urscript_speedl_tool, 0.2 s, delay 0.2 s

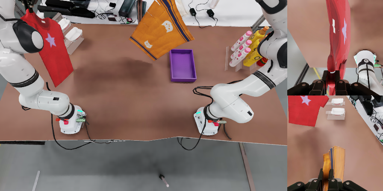R 159 446 727, -66 74 12, 29 10 95, 11. L -625 533 712, -23 86 -45, 97 16 -18, 11. Camera 1088, 1 93 36, 100 -1 0

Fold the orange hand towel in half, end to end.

speedl(in_tool([-0.001, 0.001, -0.001, 0.00, 0.00, 0.00]), a=5) # right
rq_move(254) # right
speedl(in_tool([0.000, 0.000, 0.000, 0.00, 0.00, 0.00]), a=5) # left
rq_move(254) # left
